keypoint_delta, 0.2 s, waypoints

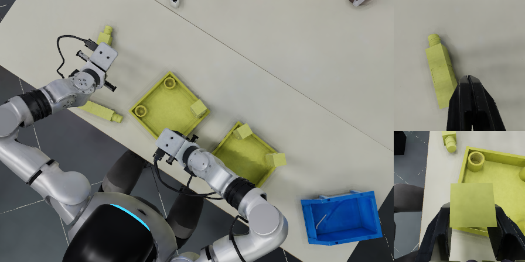R -76 945 26, -59 71 38, 54 0 84, 31. L -237 970 238, 20 78 59, 80 22 -56, 0. Camera 1043, 0 100 5, 100 0 0

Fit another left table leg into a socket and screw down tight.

R500500500517500526483500474 L486509493548486499476474537
